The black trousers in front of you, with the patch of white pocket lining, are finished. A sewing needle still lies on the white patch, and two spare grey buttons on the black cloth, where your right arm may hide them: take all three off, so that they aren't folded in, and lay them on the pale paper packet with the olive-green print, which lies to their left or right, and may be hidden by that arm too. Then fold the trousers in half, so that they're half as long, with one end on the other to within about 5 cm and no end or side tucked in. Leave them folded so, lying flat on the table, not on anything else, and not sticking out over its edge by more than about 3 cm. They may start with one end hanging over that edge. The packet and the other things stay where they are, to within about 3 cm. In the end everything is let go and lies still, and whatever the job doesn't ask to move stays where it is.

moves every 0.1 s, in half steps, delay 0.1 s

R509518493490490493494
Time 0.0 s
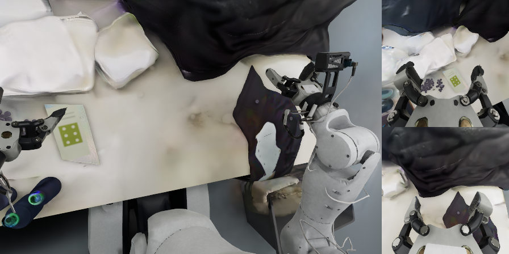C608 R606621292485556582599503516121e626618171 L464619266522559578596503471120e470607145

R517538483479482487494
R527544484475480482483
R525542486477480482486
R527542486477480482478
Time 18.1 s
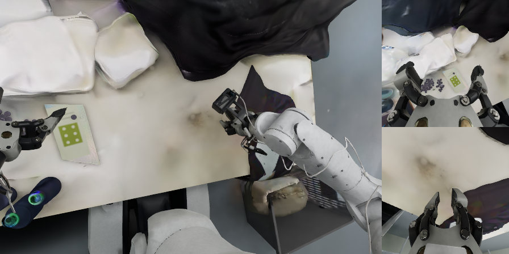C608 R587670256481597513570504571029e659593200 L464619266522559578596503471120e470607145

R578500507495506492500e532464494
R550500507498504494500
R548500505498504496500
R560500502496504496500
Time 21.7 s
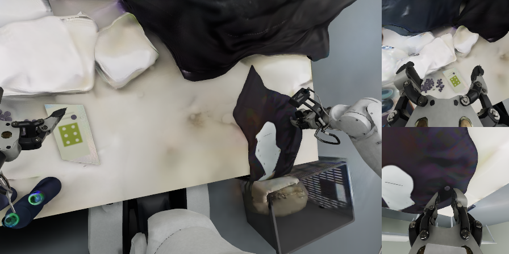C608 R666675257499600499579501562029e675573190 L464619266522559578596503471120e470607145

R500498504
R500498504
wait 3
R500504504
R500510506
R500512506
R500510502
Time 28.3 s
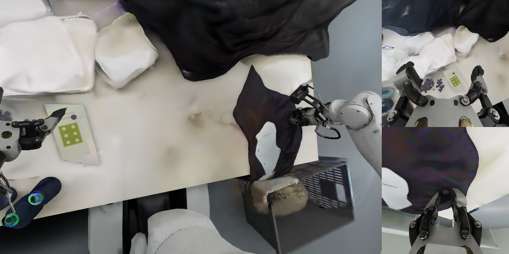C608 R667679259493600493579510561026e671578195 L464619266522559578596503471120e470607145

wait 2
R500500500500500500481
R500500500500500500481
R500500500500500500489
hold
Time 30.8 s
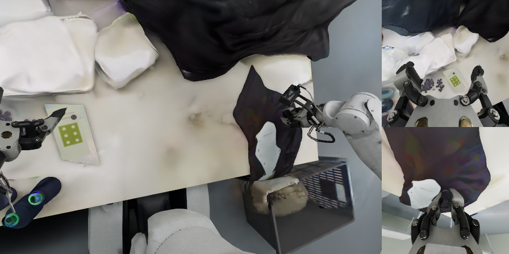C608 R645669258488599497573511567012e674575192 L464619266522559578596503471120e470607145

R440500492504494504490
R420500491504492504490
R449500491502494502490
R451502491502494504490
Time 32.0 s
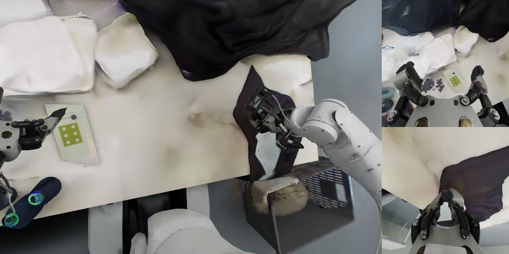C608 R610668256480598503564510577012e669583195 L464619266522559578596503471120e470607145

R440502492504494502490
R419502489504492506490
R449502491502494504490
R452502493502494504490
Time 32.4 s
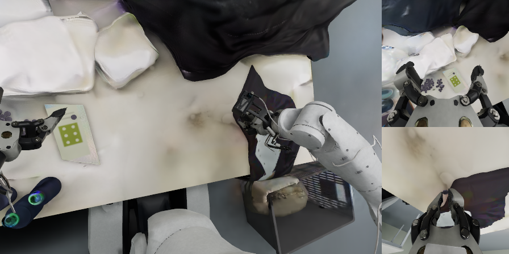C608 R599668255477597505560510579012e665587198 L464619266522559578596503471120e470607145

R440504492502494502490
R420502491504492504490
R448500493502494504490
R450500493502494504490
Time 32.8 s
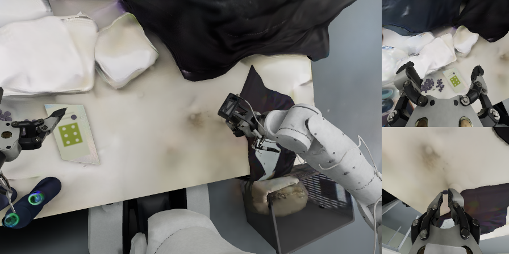C608 R587668254475597506557509582012e661591200 L464619266522559578596503471120e470607145

R440502496504494504490
R422502491504492506490
R452502493502494504490
R452502495502494502490
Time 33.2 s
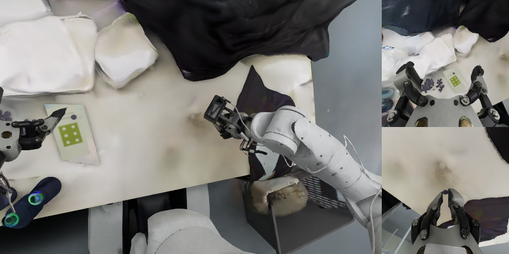C608 R576668253472596508553509584012e655595203 L464619266522559578596503471120e470607145

R440504496504494502490
R420502491506492506490
R452504493502496504490
R452504495502496504490
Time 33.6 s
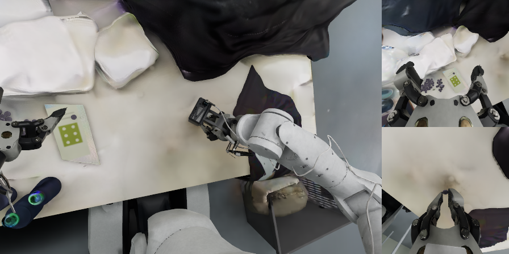C608 R564668252469595509550508586012e649599206 L464619266522559578596503471120e470607145

R440504496504494504490
R422502491504490504490
R452502493502494502490
R452502495504496504490
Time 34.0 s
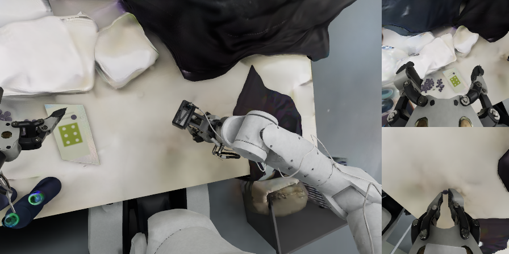C608 R552668251466594510546507589012e642602209 L464619266522559578596503471120e470607145

R440506496504494504490
R422504491504492506490
R452504495504494502490
R452504495504496502490
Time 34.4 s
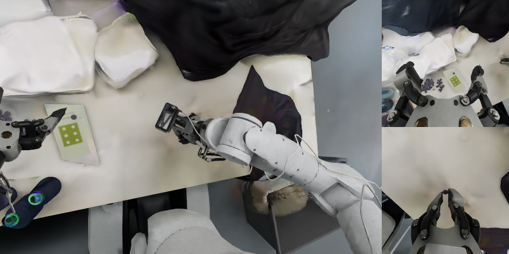C608 R541669251463592511542506591012e634605211 L464619266522559578596503471120e470607145

R440506496504494504490
R420504491504492506490
R452504495502494502490
R452504493502494502490
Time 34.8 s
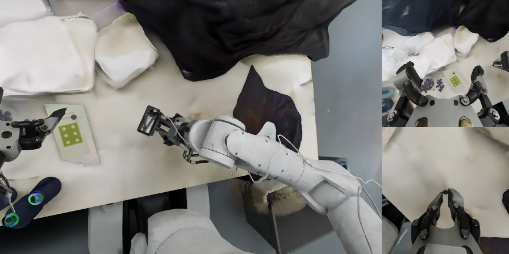C608 R529670250460591512539505592012e626607213 L464619266522559578596503471120e470607145

R442506496504494504490
R422504491506492506490
R452504493504494502490
R452506493502494502490
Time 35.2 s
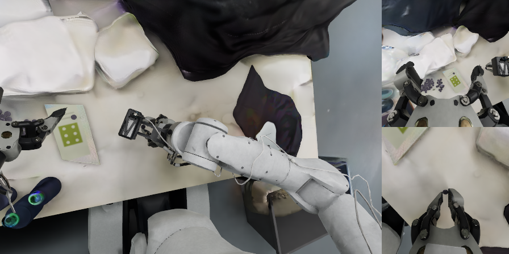C608 R518670249457589513535503594012e618608214 L464619266522559578596503471120e470607145

R440508496504494502490
R422506493504492504490
R452504493502494504490
R454506495504494502490
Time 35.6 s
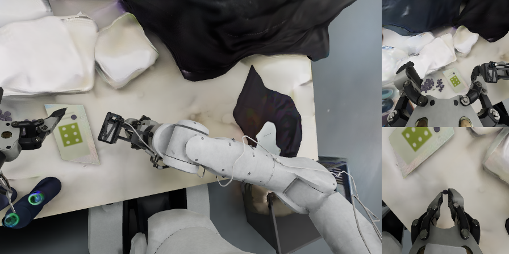C608 R506671248454588513531502595012e608608215 L464619266522559578596503471120e470607145

R442510496504494502490
R422508491504492504490
R454506495504496502490
R454508495
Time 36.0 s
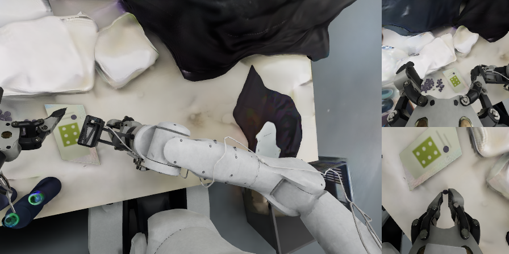C608 R495672248452587514528500596012e598607215 L464619266522559578596503471120e470607145

R442512494
R430508491
R444510494
R456512497
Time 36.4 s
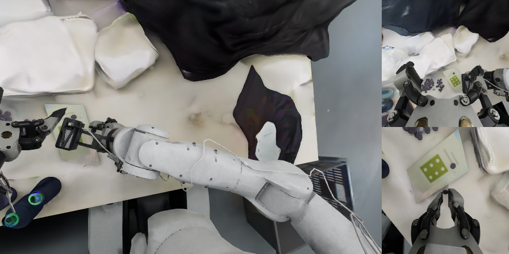C608 R484674247452587514528500596012e588604214 L464619266522559578596503471120e470607145

R464512496
R470510496
R482506497
R486508499
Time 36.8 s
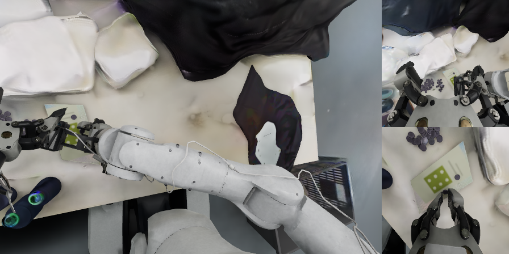C608 R478676246452587514528500596012e580602213 L464619266522559578596503471120e470607145

R488510499
R488510497
R488510497
R488510497
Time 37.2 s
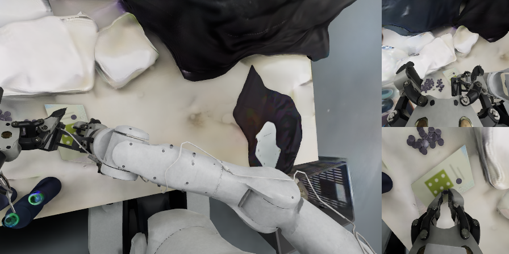C608 R475677246452587515528499596012e576600212 L464619266522559578596503471120e470607145

R488510497
R492506497
R498504498500498500514
R500502498500498500513
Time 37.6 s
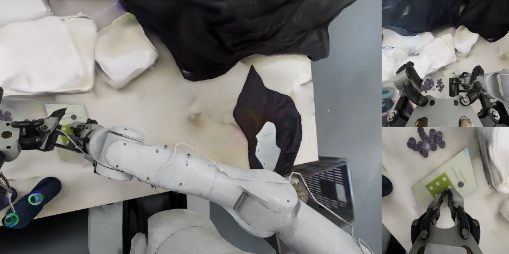C608 R474678246452587514528500596013e574599211 L464619266522559578596503471120e470607145

R500502500500498500511
hold
hold
hold
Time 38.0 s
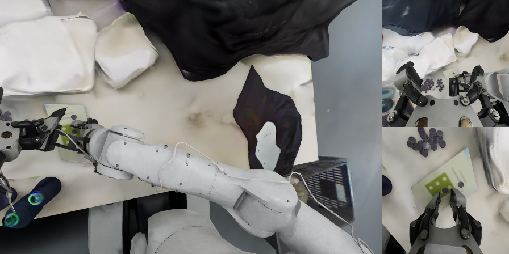C608 R474679246452587514527500596024e576600212 L464619266522559578596503471120e470607145

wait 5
R528488500500498498500
R556478498500494494500
R574474503501494492500
R544482503
R544488503500496496500
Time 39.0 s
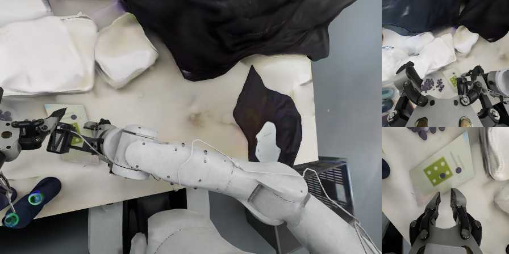C608 R484675246455589512523499597024e586603215 L464619266522559578596503471120e470607145

R560488500500494494500
R578490505501494492500
R550492503500496496500
R548492503500496496500
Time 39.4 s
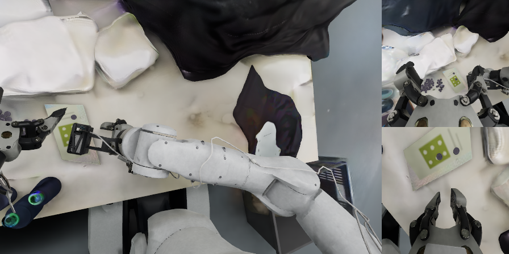C608 R496673245459591510519498598024e597605217 L464619266522559578596503471120e470607145

R562492500500494494500
R578494505501494492500
R552494503500496496500
R550494503500496496500
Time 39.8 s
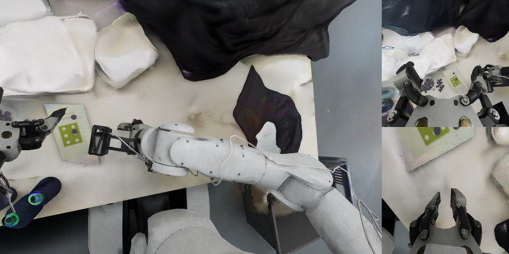C608 R508672245462592508515497599024e607605218 L464619266522559578596503471120e470607145

R562492500500494494500
R578494505501494492500
R552494505500496494500
R552496505500496494500
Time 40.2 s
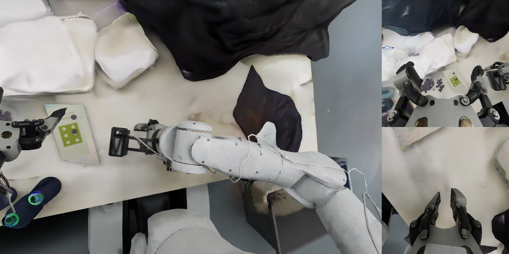C608 R520672245466594506510497599024e616604219 L464619266522559578596503471120e470607145

R562494500500494494500
R580496503501494492500
R552496503502496496500
R550496505502496496500
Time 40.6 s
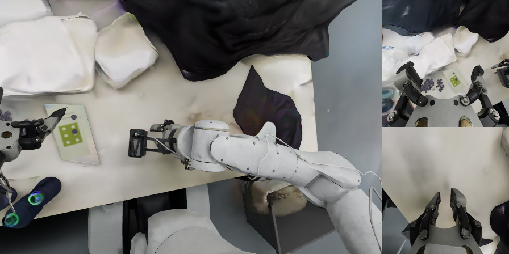C608 R532671244470595505505496600024e626602218 L464619266522559578596503471120e470607145

R562496502500494494500
R580498503501494490500
R552496503500496494500
R550496501500496494500
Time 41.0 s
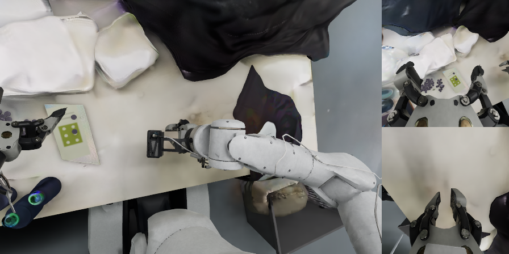C608 R543671244474596504501496600024e634600218 L464619266522559578596503471120e470607145

R564496500500494494500
R580500503501494492500e558468498
R552500503500496494500e538472505
R552498503502494494496
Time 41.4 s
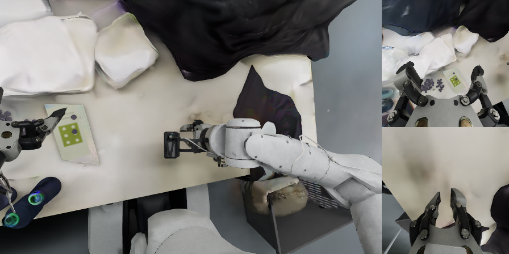C608 R555671244478597503497497600024e642596217 L464619266522559578596503471120e470607145

R562496498500492494500
R580500499501494492500
R552500501500496494500
R552500501500496494500
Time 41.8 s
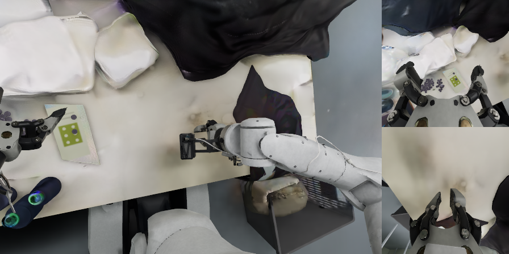C608 R567671244482598502492497600021e650591215 L464619266522559578596503471120e470607145

R562498500500494494500
R580500501501494492500
R552500501502496494500
R552500499502496494500
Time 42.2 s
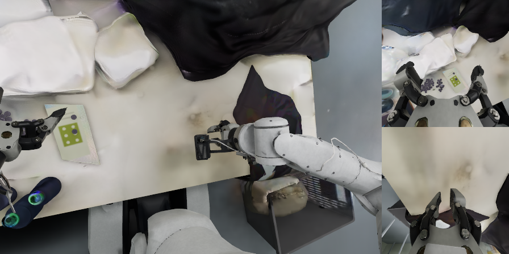C608 R579671244486599501488497599021e657587212 L464619266522559578596503471120e470607145

R562500498500494494500
R580500501501494490500
R550498501500496494500
R550500499500496494500
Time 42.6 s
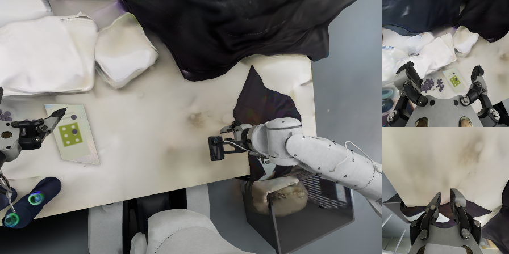C608 R591671243490600501483498599021e663583208 L464619266522559578596503471120e470607145

R562500498500494494500
R580502499501494492500
R552500501500496494500
R552502501500496494500
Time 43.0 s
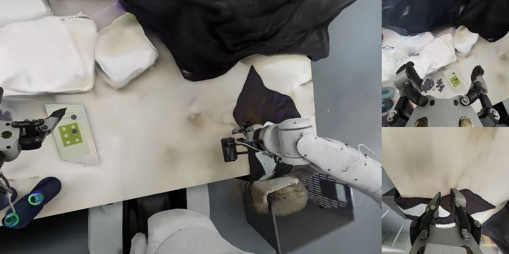C608 R602671243494600500479499598021e668578204 L464619266522559578596503471120e470607145

R564502500500494494500
R582502499501494490500
R554502500500496494500
R550502499
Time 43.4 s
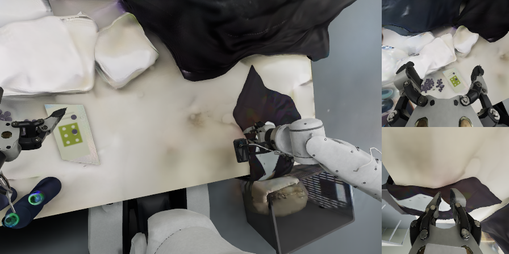C608 R614671243498600500474499597021e672574199 L464619266522559578596503471120e470607145

R564504500500498498500
R578506499
R554504498500500496500
R544504497
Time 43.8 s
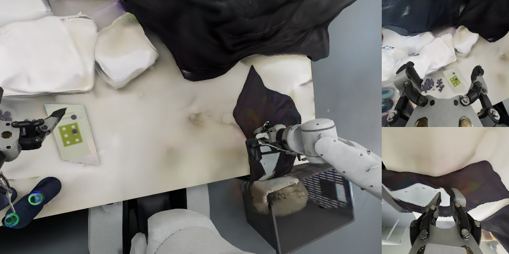C608 R626672243500600500473500596021e675570195 L464619266522559578596503471120e470607145

R538506499
R540508499
R532506498
R526506498
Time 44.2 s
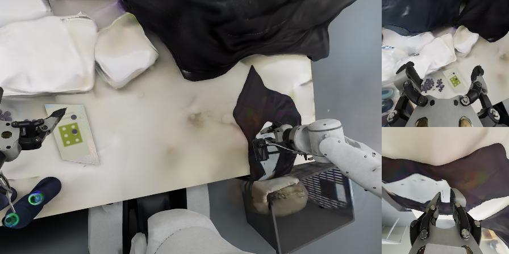C608 R632673243500600500473499596021e676568193 L464619266522559578596503471120e470607145

R522504497e504484500
R520504497e504484502
R520500503
R518500505
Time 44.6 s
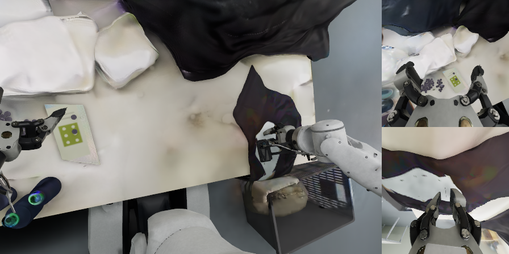C608 R635674242500600500472500596021e677566192 L464619266522559578596503471120e470607145

R516502501
R514502501
R508500501
R504500500
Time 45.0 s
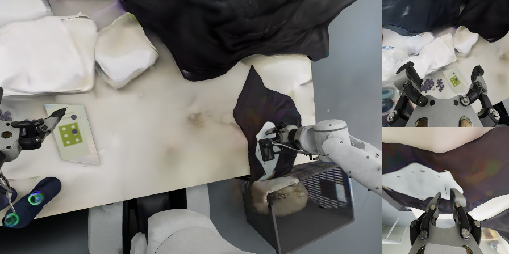C608 R637674243500600500473500596021e677565192 L464619266522559578596503471120e470607145

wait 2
R506504500500496500500
R508508503500492500500
R510512501500492498500
R504512500
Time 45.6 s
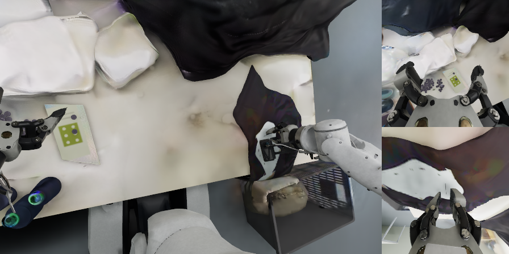C608 R639675243500600501469499595021e677565192 L464619266522559578596503471120e470607145

R498510498
R498510498
R498510500
R498510500
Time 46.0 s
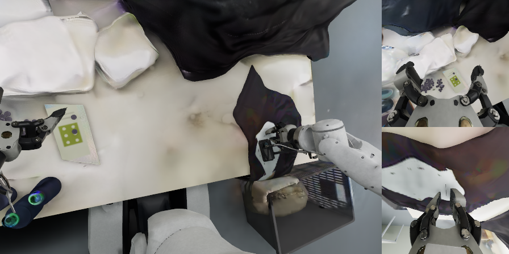C608 R639677243501600500468500595021e676566192 L464619266522559578596503471120e470607145

R498510500
R500500500
R500500500
hold
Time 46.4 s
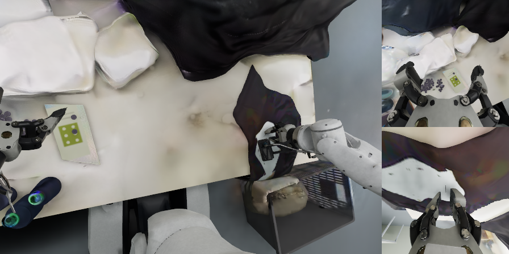C608 R639678243501600500468500595021e676566193 L464619266522559578596503471120e470607145

hold
R500500500500500500480
R500500500500500500480
R500500500500500500490
hold
